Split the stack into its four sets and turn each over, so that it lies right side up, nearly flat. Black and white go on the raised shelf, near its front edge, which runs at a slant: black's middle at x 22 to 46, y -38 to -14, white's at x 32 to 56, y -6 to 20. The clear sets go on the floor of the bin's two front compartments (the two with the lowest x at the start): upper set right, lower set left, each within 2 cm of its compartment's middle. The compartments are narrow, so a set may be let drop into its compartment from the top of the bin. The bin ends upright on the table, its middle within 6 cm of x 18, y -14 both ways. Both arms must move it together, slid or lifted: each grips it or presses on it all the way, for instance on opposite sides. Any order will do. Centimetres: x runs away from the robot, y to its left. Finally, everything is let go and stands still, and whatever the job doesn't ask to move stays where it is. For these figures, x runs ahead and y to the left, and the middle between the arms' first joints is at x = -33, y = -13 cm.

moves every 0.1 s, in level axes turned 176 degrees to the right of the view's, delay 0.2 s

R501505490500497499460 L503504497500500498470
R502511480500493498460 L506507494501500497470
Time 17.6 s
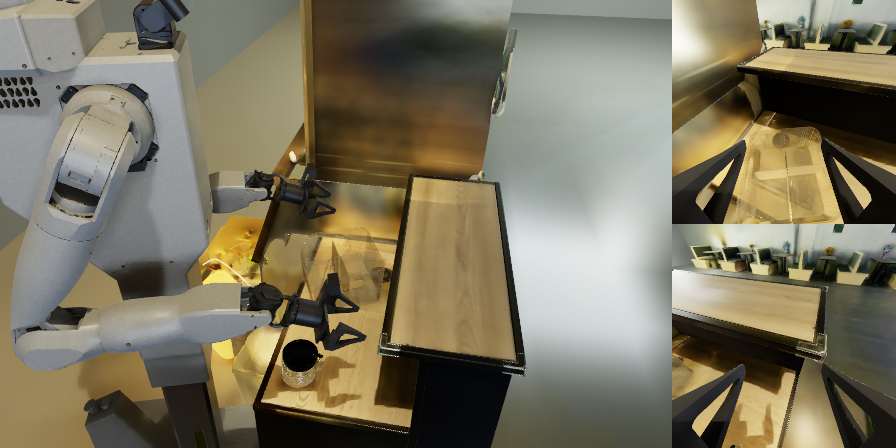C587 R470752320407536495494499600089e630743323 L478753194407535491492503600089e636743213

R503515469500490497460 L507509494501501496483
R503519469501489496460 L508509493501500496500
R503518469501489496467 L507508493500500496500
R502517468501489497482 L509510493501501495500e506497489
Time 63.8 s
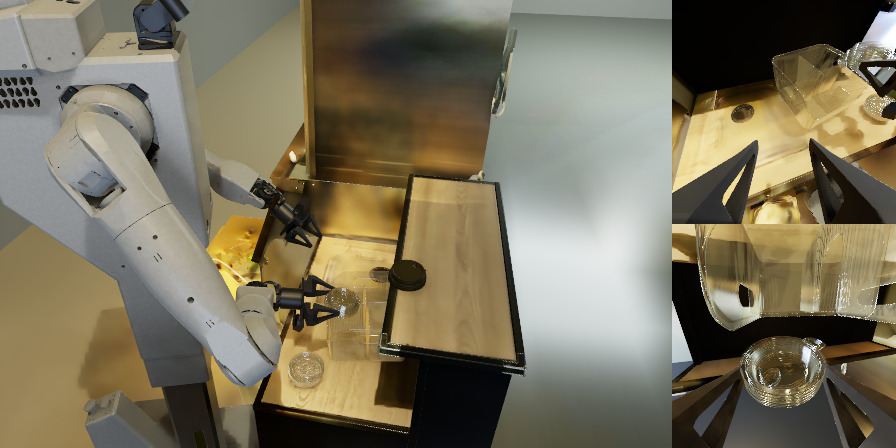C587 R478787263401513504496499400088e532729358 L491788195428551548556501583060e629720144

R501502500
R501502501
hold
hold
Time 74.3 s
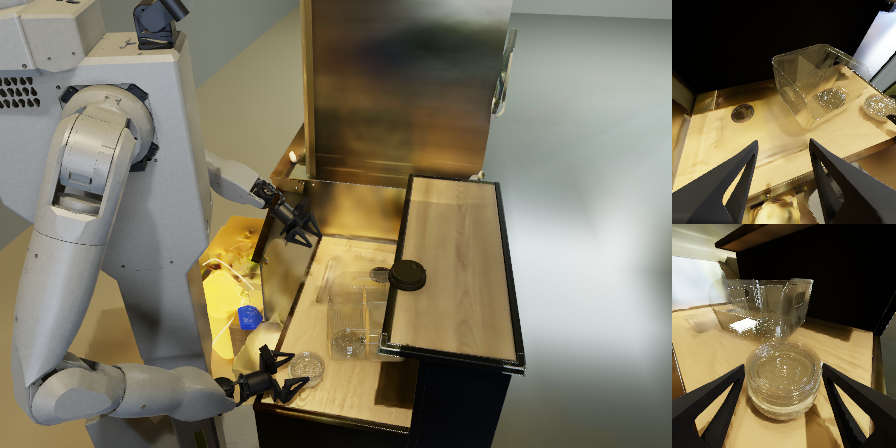C587 R505820289410509458458500591089e618740357 L491788195428551548556501583060e629720144

hold
R500500500500500500495
R500500500500500500495
R500500500500500500494
R500500500500500500507
hold
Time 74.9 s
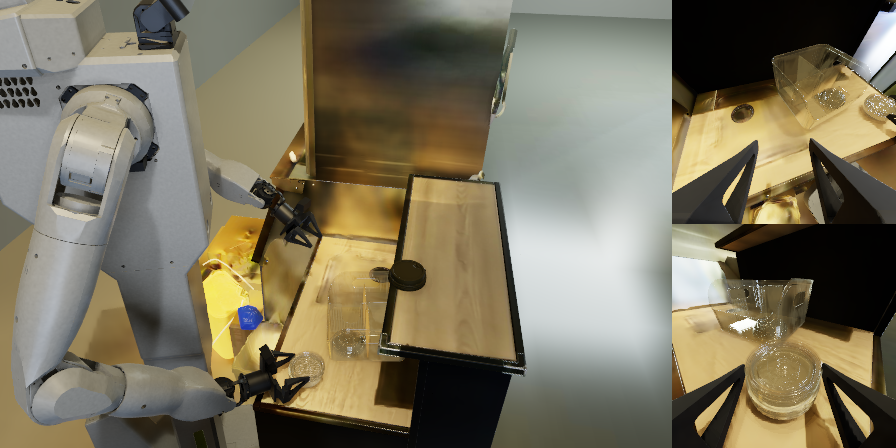C587 R505820289410509458458500591088e618740357 L491788195428551548556501583060e629720144

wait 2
R500497500
R500494500
R501486501
R501478500
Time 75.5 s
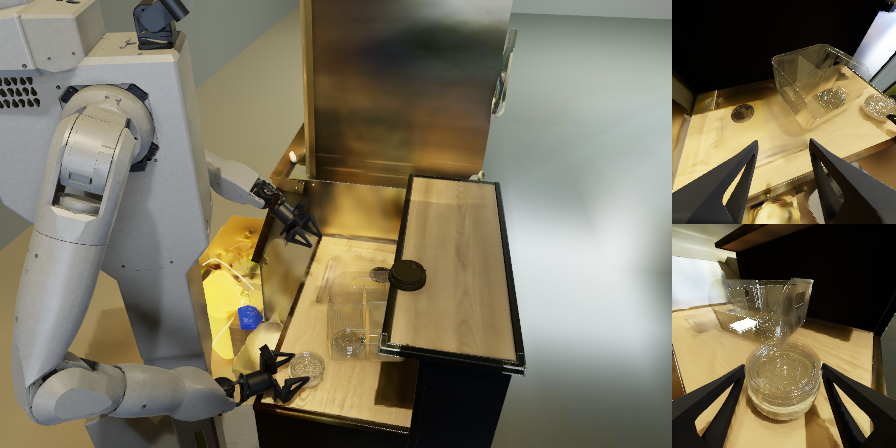C587 R505820289410509458458500591088e618740357 L491788195428551548556501583060e629720144

R503485502
R502496504
R501500503
R501500502
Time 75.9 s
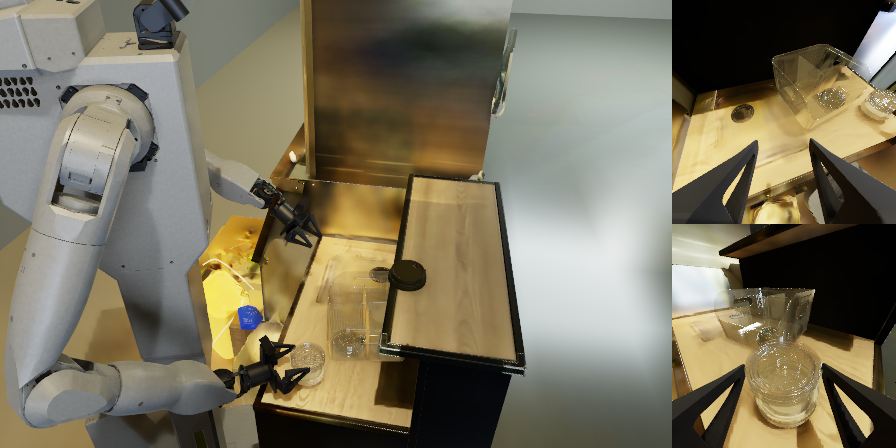C587 R504814287410509457457500590088e619738359 L491788195428551548556501583060e629720144

R501500502
R501500502
R501500502
hold
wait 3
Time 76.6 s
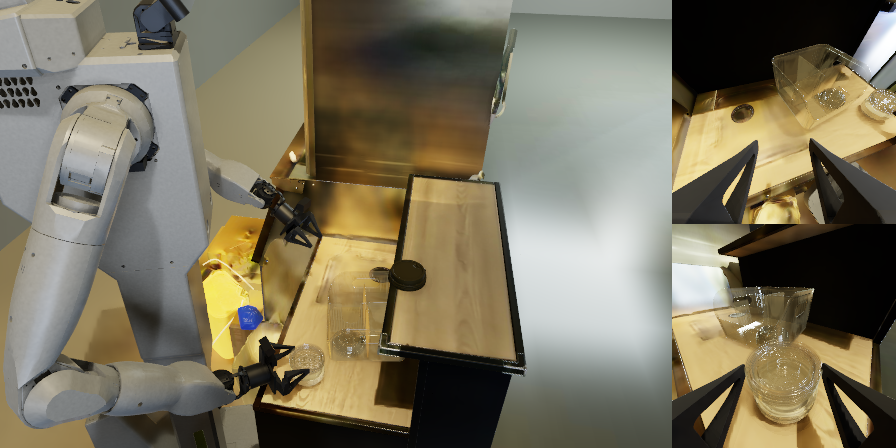C587 R505814288410509457457500590088e620738360 L491788195428551548556501583060e629720144

R499495500503500502500
R499490501507500504500
R499482501513500506500
R500477500517500508500
R500474500518500508500
R500475499517499508500
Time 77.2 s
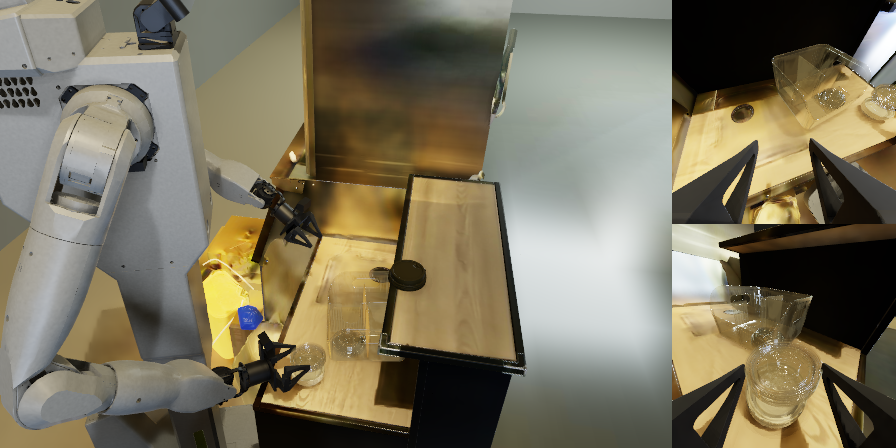C587 R504810289409509459459485590088e621737361 L491788195428551548556501583060e629720144

R500475500518499508500
R499475502518500508500
R499475502518500508500
R499475501518500508500
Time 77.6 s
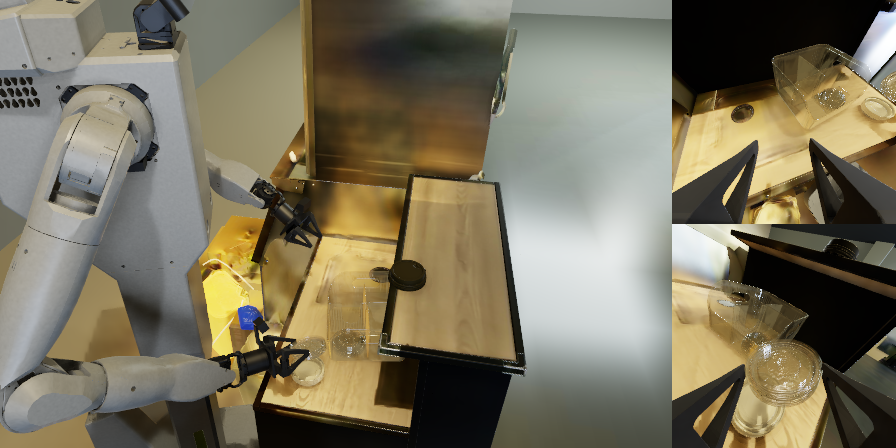C587 R504800289408509461462457582088e624734364 L491788195428551548556501583060e629720144

R498476500519500507500e506494506
R497477500519500507500
R496481499518501507500
R494484499518500506500
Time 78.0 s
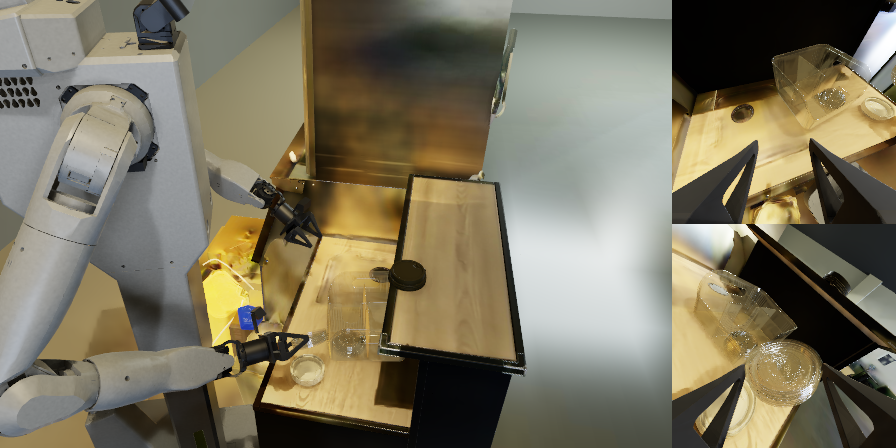C587 R503790290407508464468433567088e626732368 L491788195428551548556501583060e629720144

R491487498519501506500
R489488497519500506500
R488490496519500505500
R485488497519500506500
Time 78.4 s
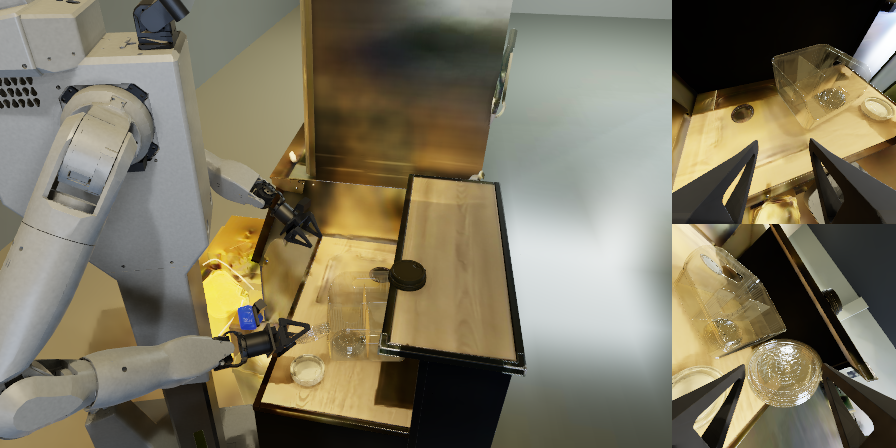C587 R501785290406510468476415546088e626731370 L491788195428551548556501583060e629720144

R485488497519501506500
R485489497519501505500
R486488496519500505500
R485488497519500505500
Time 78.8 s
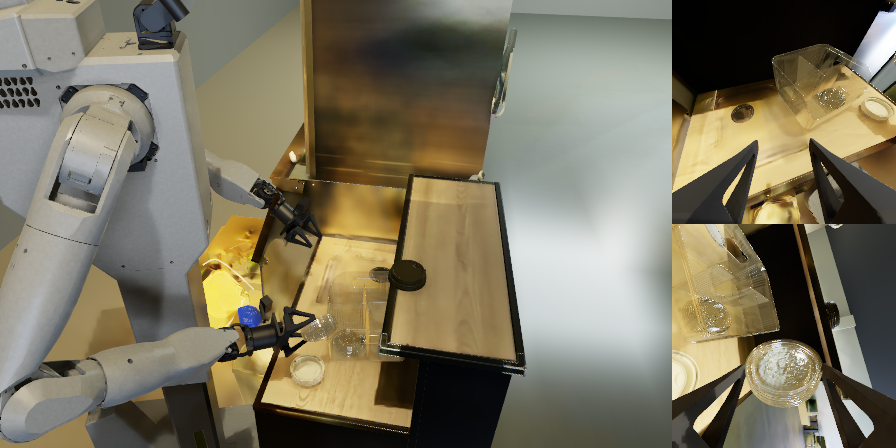C587 R496782289405512472482404521088e621732371 L491788195428551548556501583060e629720144

R484488498520500505500
R484488498520500505500
R484487497519499505500
R484487497519500505500
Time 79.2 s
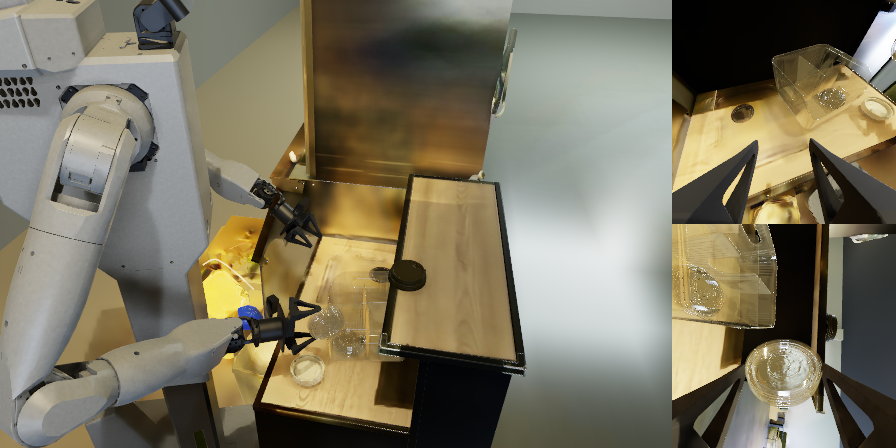C587 R492779287404514476488401492088e615732374 L491788195428551548556501583060e629720144

R484488494520500505500e487506496
R485488491520500505500e492509489
R488492482518501505500
R493496473518500504500
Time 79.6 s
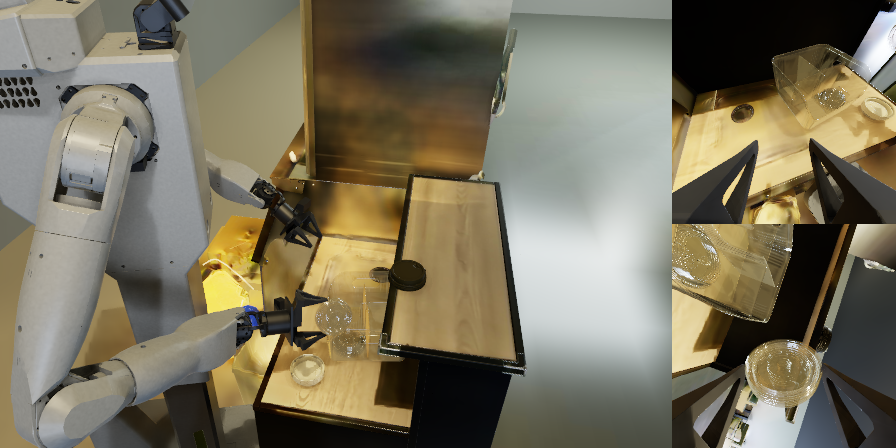C587 R487776286403515479494407463088e607733375 L491788195428551548556501583060e629720144

R490496467518500505500e495519467
R488496467518501506500e500521459
R491500462518502505500
R497504454518501503500
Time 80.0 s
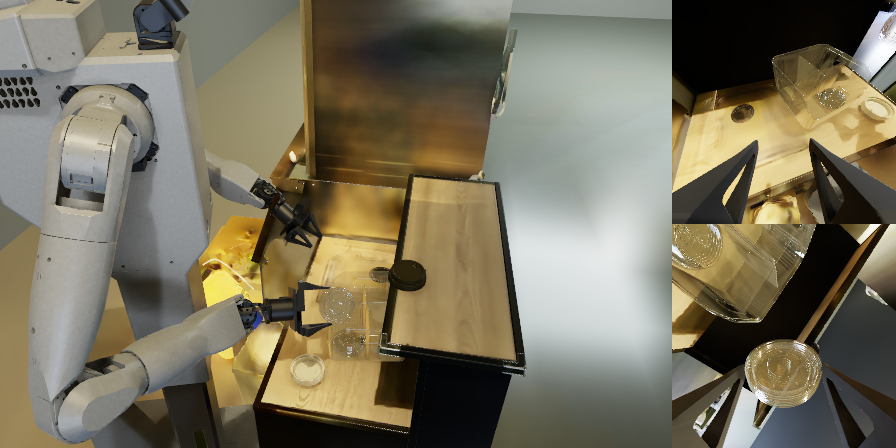C587 R484774278402513484499421439088e604738368 L491788195428551548556501583060e629720144

R496501471510500502500
R492498474510501502500
R492500472516502503500
R494500475511501502500e402495526
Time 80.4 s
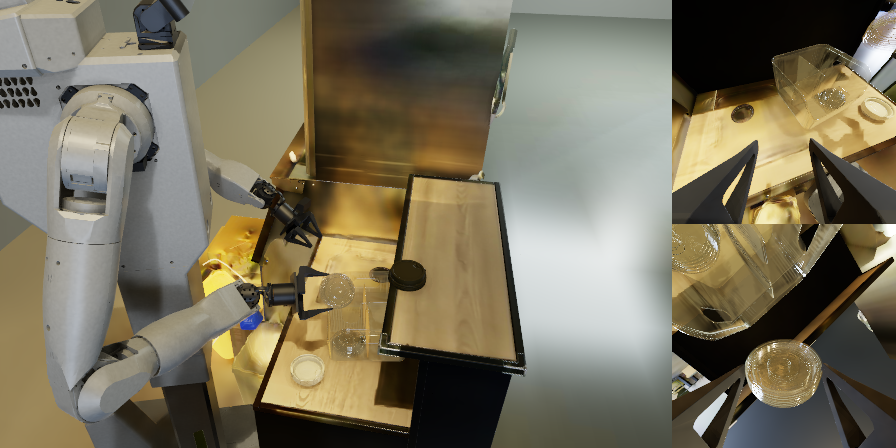C587 R484776264402512488502436423088e603745354 L491788195428551548556501583060e629720144

R493498468515500504500e311468537
R486500471524502505500e243436511
R481505467531503507500e225422479
R482510462538504507500e247429464
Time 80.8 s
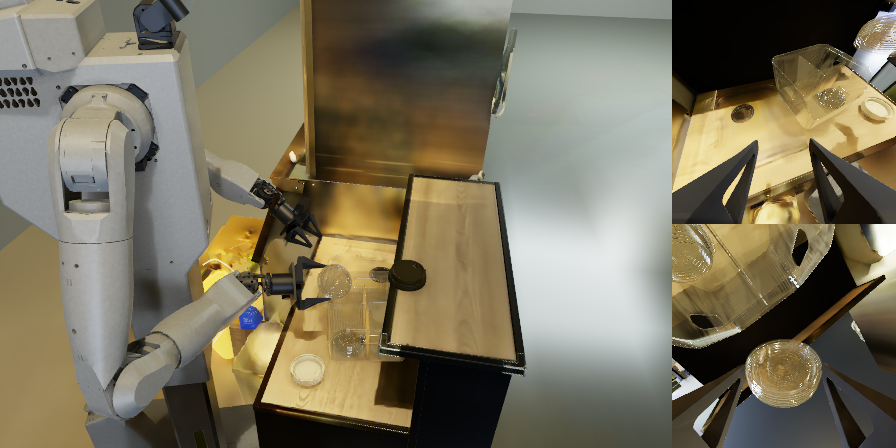C587 R485776254402514488501442419088e590746354 L491788195428551548556501583060e629720144

R485514469538504507500e267430463
R482519474544505508500e287435454
R477521480547506510500e306439449
R473521486549507512500e325443446
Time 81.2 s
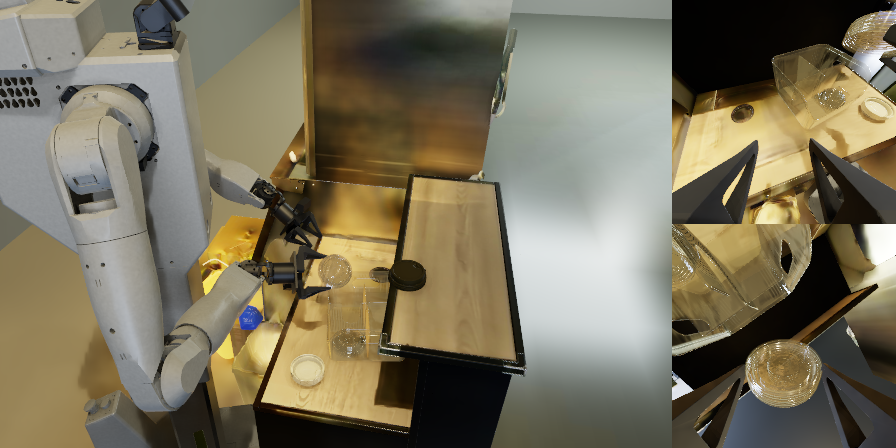C587 R484775244402516488501445417088e572746353 L491788195428551548556501583060e629720144

R472519493547507513500e344446449
R469518498547508514500e363451449
R467515502545508515500e382456451
R466511504541508516500e401461453
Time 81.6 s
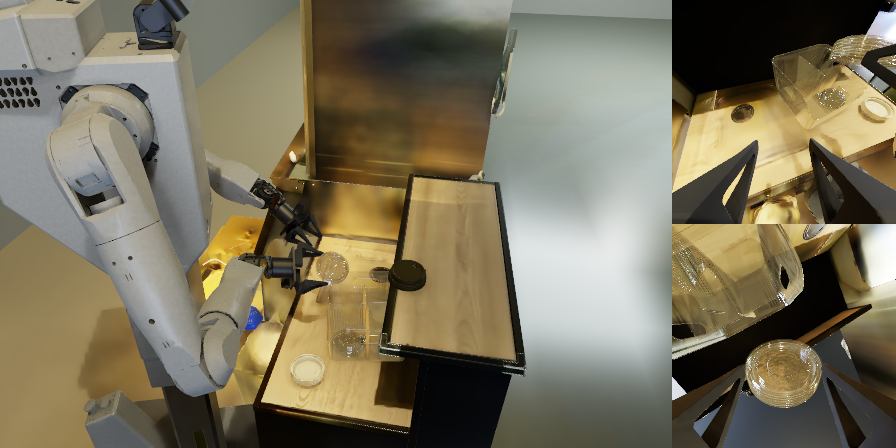C587 R486779237402519490500456410088e554743347 L491788195428551548556501583060e629720144

R466506504537507515500e419467457
R467502503532506514500e438474461
R470499500525505513500e457481466
R476495495516504509500e475489474
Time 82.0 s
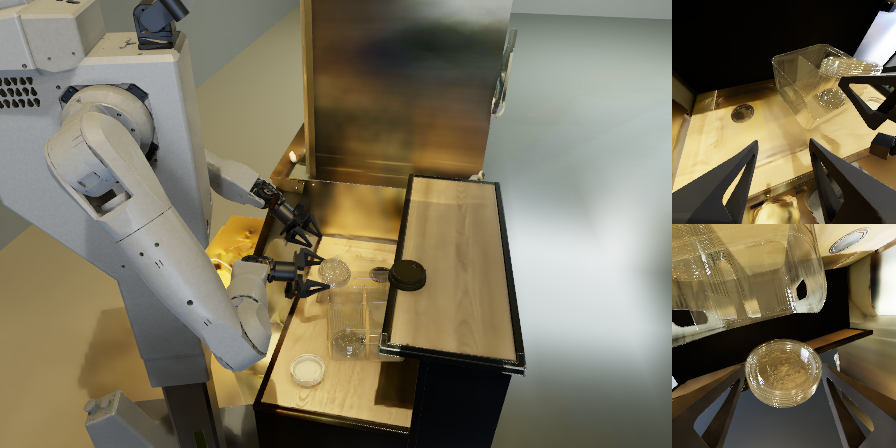C587 R483786236401516498499481402088e537738340 L491788195428551548556501583060e629720144

R487493491505501504500
R498495493
R504501497
R503501499
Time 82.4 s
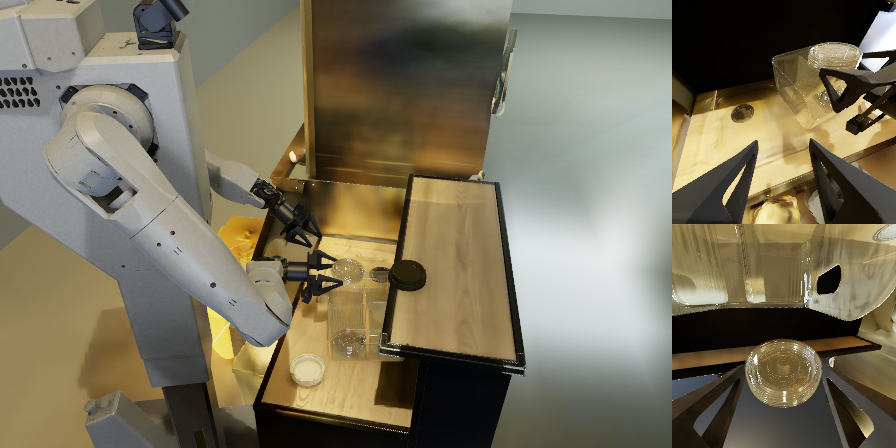C587 R474784236400506506494499400088e527734332 L491788195428551548556501583060e629720144

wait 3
R500504498
R499508498
R499509497
R499506498
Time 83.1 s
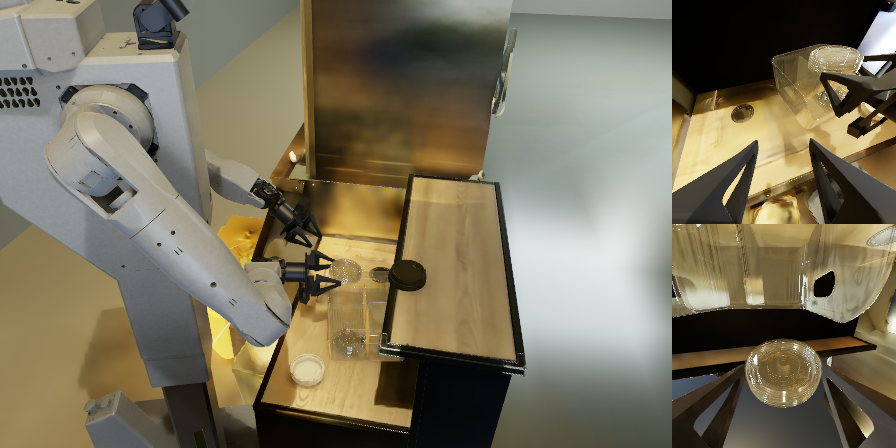C587 R475786235400506505495500400088e528734332 L491788195428551548556501583060e629720144

R500506498
R499507498
R499508498
R499508497
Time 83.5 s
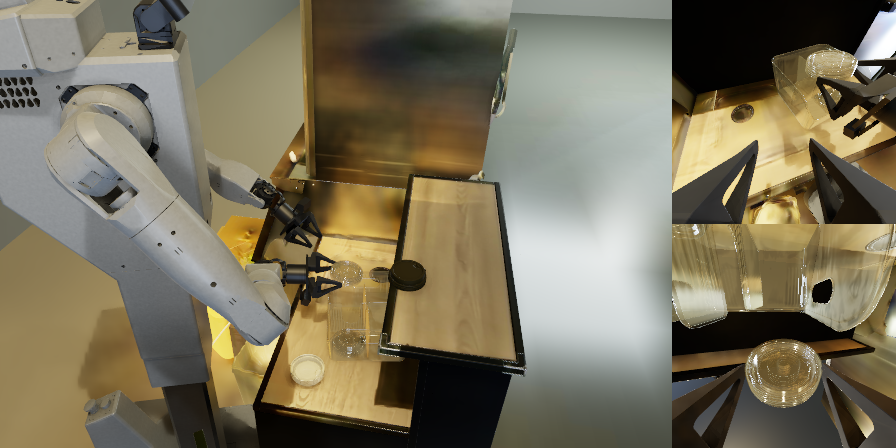C587 R475788235400506505496501400088e528735330 L491788195428551548556501583060e629720144

R500505497
R501503499
hold
hold
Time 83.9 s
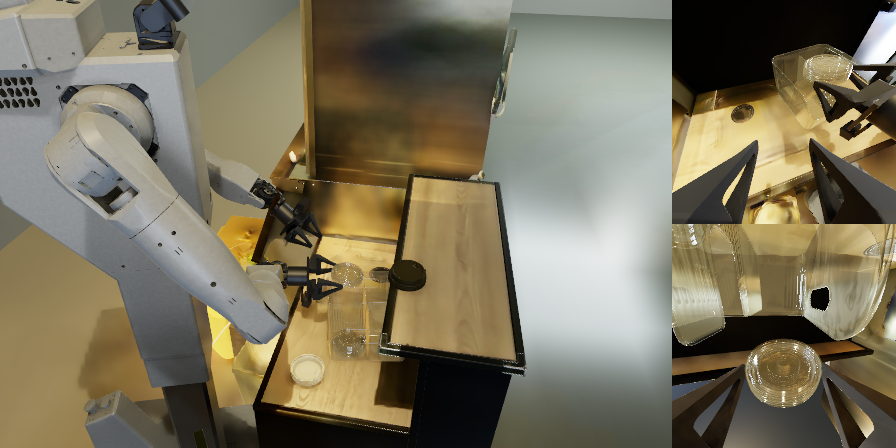C587 R474790234400505504496501400088e529735329 L491788195428551548556501583060e629720144

hold
R500501500500500500514
hold
hold
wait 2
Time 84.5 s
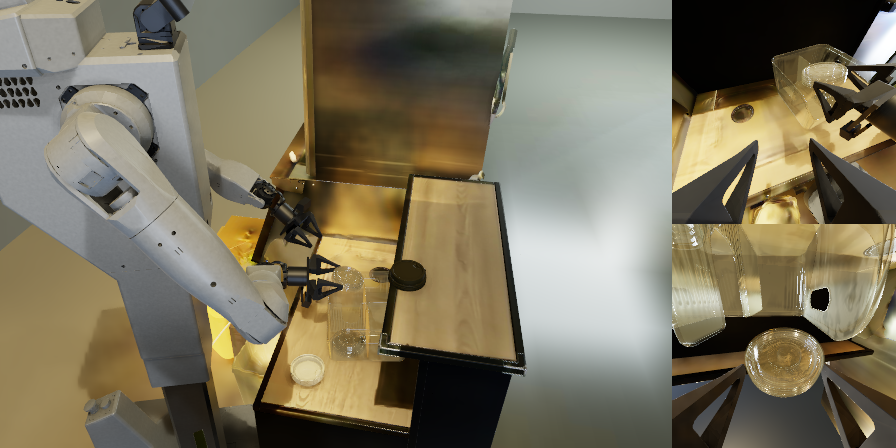C587 R474790234400505504496501400089e529735329 L491788195428551548556501583060e629720144

hold
hold
hold
hold
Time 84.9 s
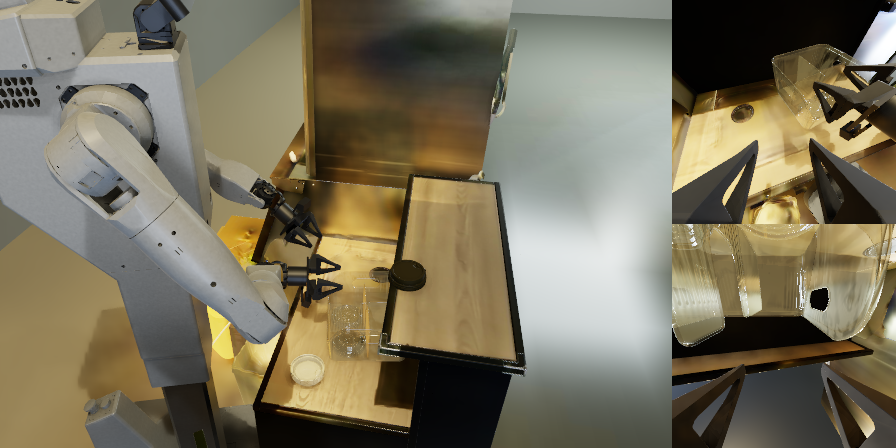C587 R474790234400505504496501400089e529735329 L491788195428551548556501583060e629720144

hold
R503495501496500499500
R506491503492500498500
R510485509486499497500
R510484517482499496500e508499533
R509487529480500496500e506496541
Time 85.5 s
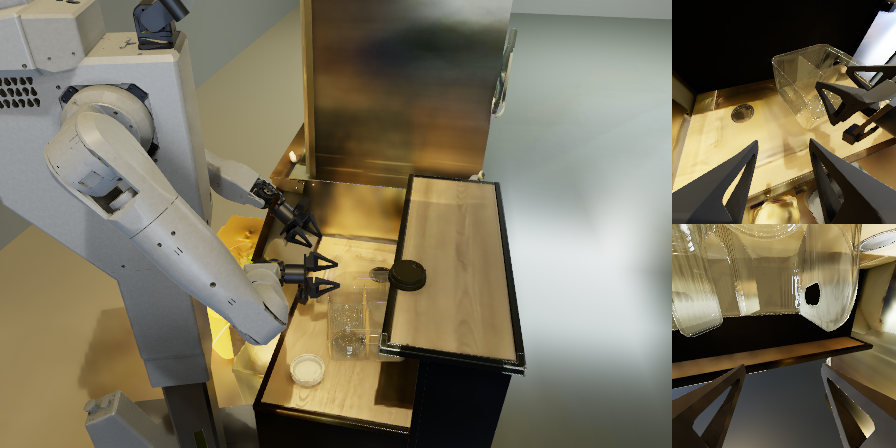C587 R477788233400508503497492400089e529735331 L491788195428551548556501583060e629720144

R510492537481500497500
R509494540482499498500
R505493541482498499500
R498493530488499500500e523500537
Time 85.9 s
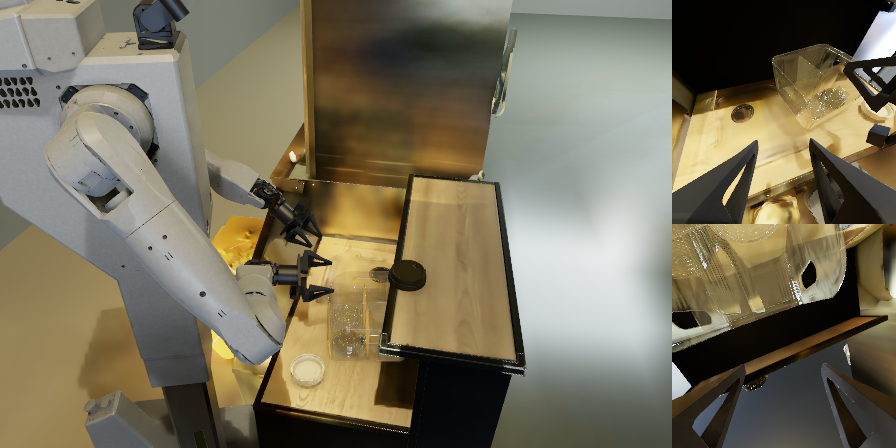C587 R482784242401514498497465406089e531734344 L491788195428551548556501583060e629720144

R498494531489500500500e551511541
R506499536485500498500e587521545
R517506534486499497500e589520538
R518507545483499496500e602516543
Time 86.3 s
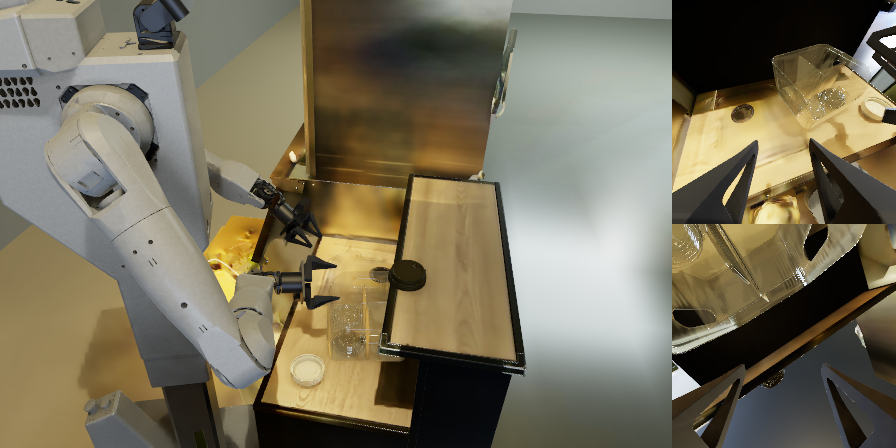C587 R479778252401511494500448414089e538733357 L491788195428551548556501583060e629720144

R515503555479499496500e613510545
R511498553480499497500e606507538
R513497561476499497500e611500541
R515496570472499497500e609491545
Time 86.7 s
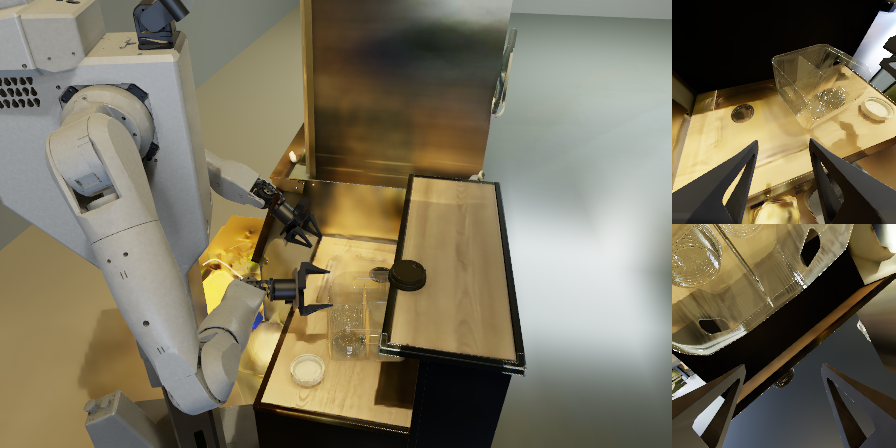C587 R483780257402514490499439421089e556737364 L491788195428551548556501583060e629720144

R516498566474499497500e601490539
R518497572471499496500e595482543
R520497575467499496500e592476544
R522496574464500496500e591475538
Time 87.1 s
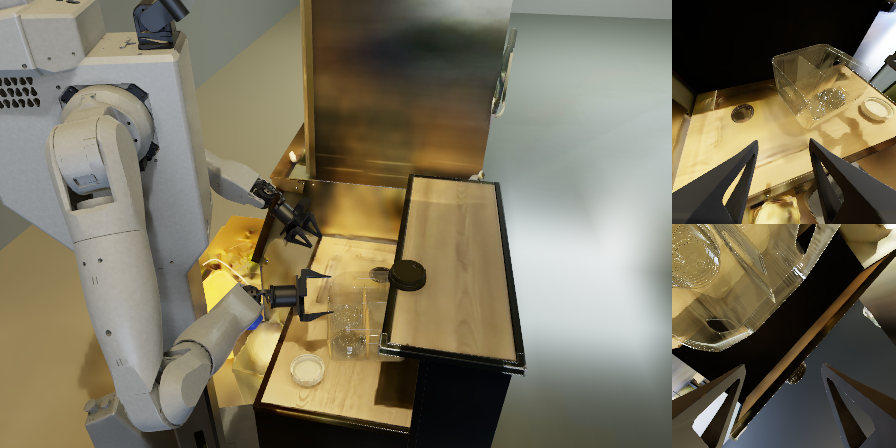C587 R484779264402515486498428431089e572738370 L491788195428551548556501583060e629720144

R524498570461500495500e591476531
R528502561459501495500e591479519
R530504553457501495500e589482509
R532506546456502495500e585485501
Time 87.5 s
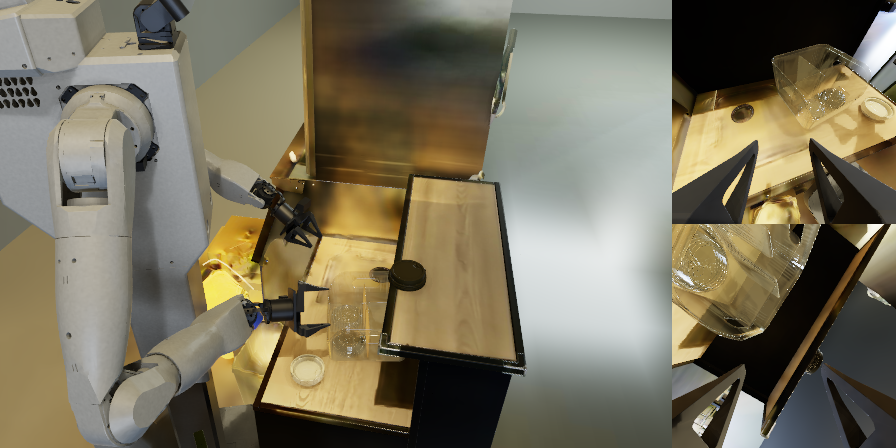C587 R486780275403516481496415448089e588735376 L491788195428551548556501583060e629720144

R533509540455503494500e578487495
R533511535455504494500e570488492
R534512528456504493500e561490490
R533515523459504492500e551491489
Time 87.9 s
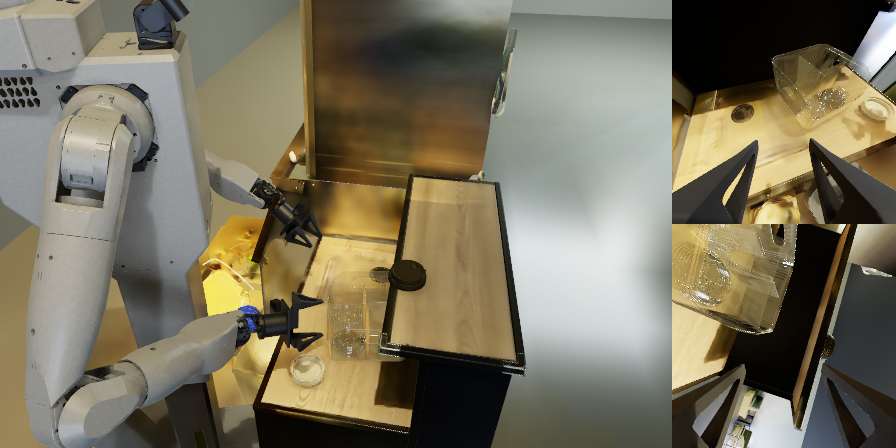C587 R491782283405515474492404474089e604733377 L491788195428551548556501583060e629720144

R530517519465504492500e540492491
R526517511473502492500
R520514503478499494500
R515510501480499495500
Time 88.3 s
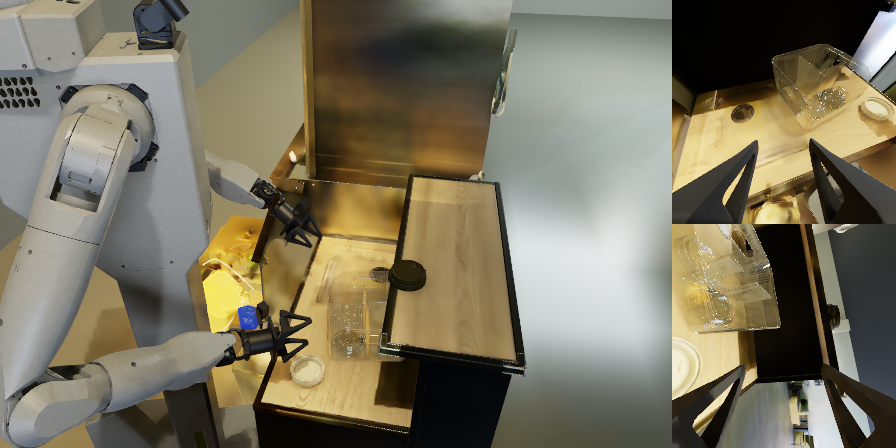C587 R501786291405511472483404521089e619730374 L491788195428551548556501583060e629720144

R512510504481500495500
R512511504481499494500
R513513503481499493500
R512514502482499491500e511498494
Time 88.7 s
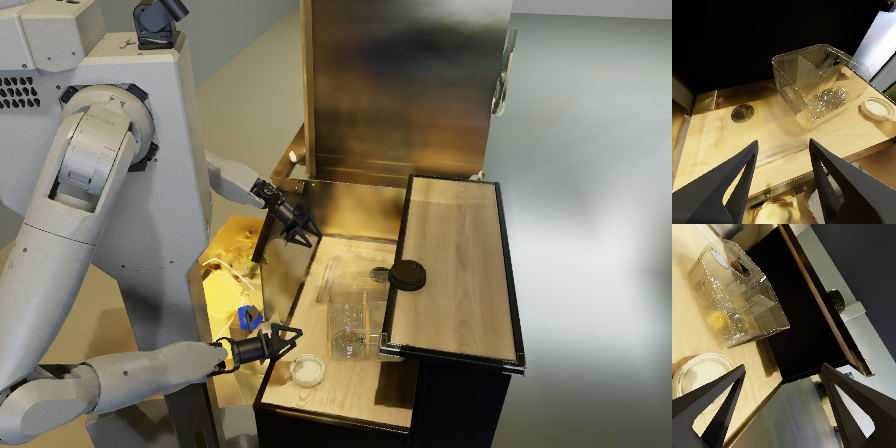C587 R506790291406509468475415548089e624729373 L491788195428551548556501583060e629720144

R510514502482500491500e511499493
R508514500482501490500
R507516500483500489500
R506516499484500488500
